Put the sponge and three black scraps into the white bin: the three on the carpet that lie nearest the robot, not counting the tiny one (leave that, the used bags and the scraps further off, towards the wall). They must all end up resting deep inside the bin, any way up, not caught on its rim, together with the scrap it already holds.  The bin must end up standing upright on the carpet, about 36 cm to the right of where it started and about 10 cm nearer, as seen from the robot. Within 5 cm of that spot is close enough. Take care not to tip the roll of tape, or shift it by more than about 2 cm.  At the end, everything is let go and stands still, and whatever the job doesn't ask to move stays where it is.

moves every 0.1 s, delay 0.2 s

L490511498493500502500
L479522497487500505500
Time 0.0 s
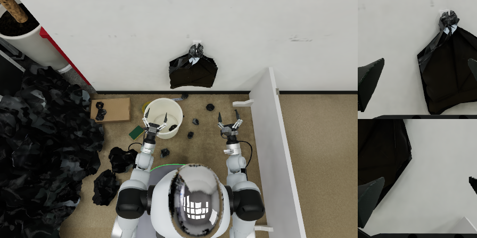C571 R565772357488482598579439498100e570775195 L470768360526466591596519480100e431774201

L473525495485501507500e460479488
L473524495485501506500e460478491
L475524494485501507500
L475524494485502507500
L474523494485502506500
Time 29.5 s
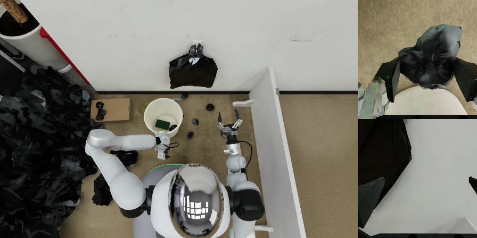C571 R565772357488482598579439498100e570775195 L470862313499600497400499508061e399734299

L507438507502496498500
L506438508502496498500
L505462507e492489495
L503485506e497499497
hold
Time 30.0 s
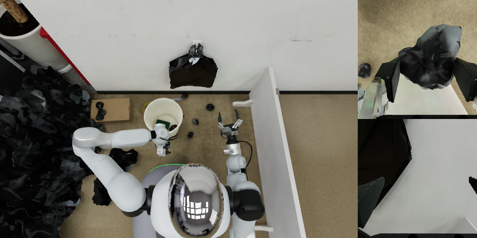C571 R565772357488482598579439498100e570775195 L472835316501600498400501501061e391724297

hold
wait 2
L501479509500497500500
L500458518500493500500
L501456535502491500500
L500467541502490500500
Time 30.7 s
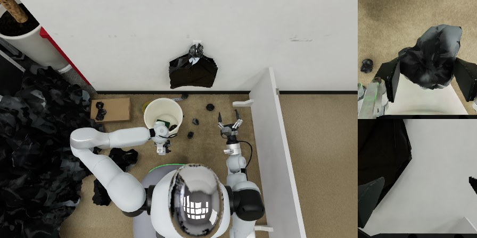C571 R565772357488482598579439498100e570775195 L472828317501600496400501497061e391721297

L498481542501490500500
L497490542501490500500e507486512
L496497540501490500500e509488513
L495501540502490501500
L495507538501491501500
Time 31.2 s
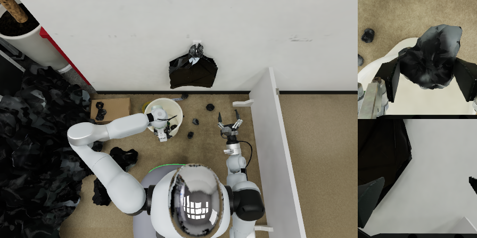C571 R565772357488482598579439498100e570775195 L472819335502600497402502480061e393716301

L496511537500491500500
L496517534500491500500
L496523530501492500500e514505511
L497529523501493500500e514507510
L494532519500493501500
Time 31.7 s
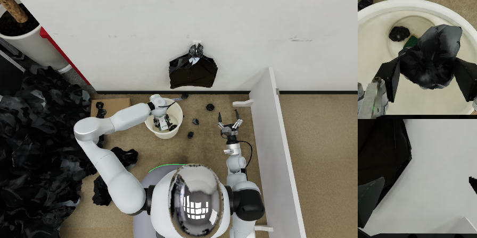C571 R565772357488482598579439498100e570775195 L471825352503600499406502467061e399717306

L495535514500495501500
L496537510500496501500
L497538505499496501500
L497538504500496500500
L497538504500497500500
